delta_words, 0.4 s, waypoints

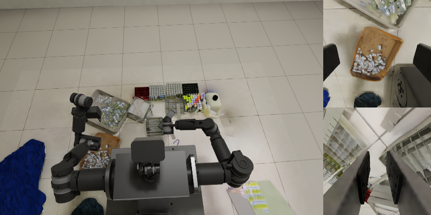R 41 1344 582, 1 92 40, -61 32 -72, 18. L -465 1157 497, 1 100 0, 100 -1 5, 86. Camera 1480, 0 89 46, 100 0 0

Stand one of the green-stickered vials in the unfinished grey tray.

R right 56 up 22 away 38 tipaway 7 ccw 36 tipright 17 open 13 L right 0 tipaway 0
